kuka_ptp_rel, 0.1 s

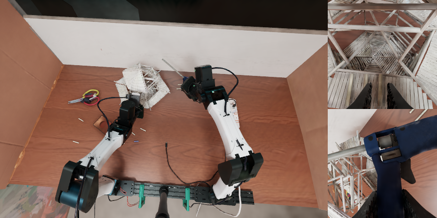R joints 18 109 107 -47 -13 57, 475 -63 263, 55 40 -74, -37 -67 -64, 23. L joints -15 85 46 7 -6 -5, 423 175 159, 84 -8 -54, -9 -100 1, 13. Camera 66 9 914, 40 3 -92, 7 -100 0

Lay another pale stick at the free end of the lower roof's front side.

R: GRIP(0.0)
L: PTP_REL {A1 0.38, A2 -2.26, A3 -1.67, A4 -1.26, A5 -1.59, A6 -1.35}
L: GRIP(12.6)
